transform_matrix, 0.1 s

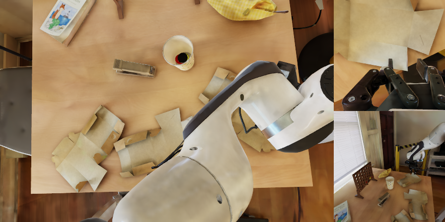R 558 -364 32, 0 0 -100, 91 -41 0, 49. Camera 459 -200 848, 12 24 -96, 2 -97 -24
matrix: 0.414 0.910 0.000 0.558 0.910 -0.414 0.002 -0.364 0.001 0.000 -1.000 0.032; gripper: 0.049

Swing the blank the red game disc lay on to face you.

matrix: 0.413 0.911 0.001 0.557 0.911 -0.413 0.003 -0.363 0.003 0.000 -1.000 0.033; gripper: 0.045
